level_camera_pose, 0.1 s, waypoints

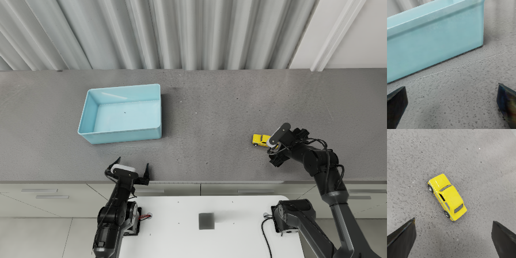R 292 665 372, -9 75 65, 71 -41 57, 86. L -245 743 336, 8 30 95, 95 27 -16, 100. Camera 781, -2 83 55, 100 2 0
R573666343491575565571459557086 L439686334508530595595527484100

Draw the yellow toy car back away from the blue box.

R572667352492589545550464579085
